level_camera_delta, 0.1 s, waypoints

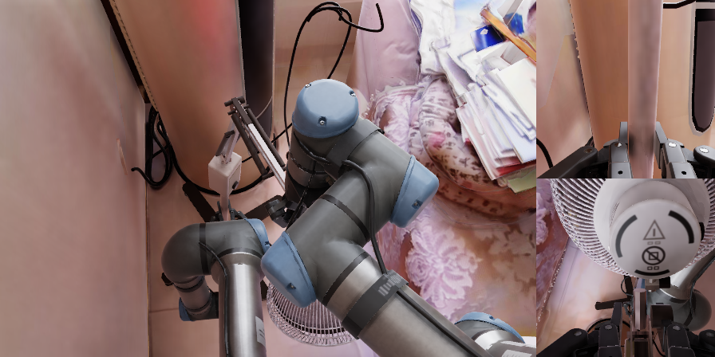R 58 863 265, -3 99 -15, -89 -10 -44, 31. L -127 1477 496, -23 8 97, 97 8 22, 23. Camera 1867, 0 93 36, 100 0 0

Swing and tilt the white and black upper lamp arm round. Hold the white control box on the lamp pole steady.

R477482492494510498469 L499500500500499500477
